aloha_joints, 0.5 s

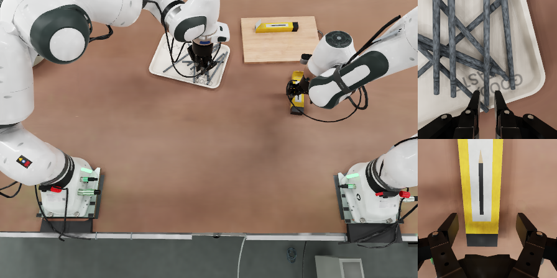R joints 22 5 10 -159 -2 165 41, 317 -318 36, 0 1 -100, -11 -99 0, 75. L joints -33 37 -15 -101 11 129 -15, 435 74 59, -10 8 -99, -62 -78 0, 20. Camera -222 21 1028, 35 2 -94, 2 -100 -1
[-0.577, 0.654, -0.269, -1.757, 0.195, 2.258, -0.258, 0.22, 0.387, 0.091, 0.177, -2.782, -0.043, 2.879, 0.718, 0.85]

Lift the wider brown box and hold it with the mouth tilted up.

[-0.577, 0.654, -0.269, -1.757, 0.195, 2.258, -0.258, 0.22, 0.406, 0.179, 0.140, -2.747, -0.109, 2.932, 0.763, 0.67]
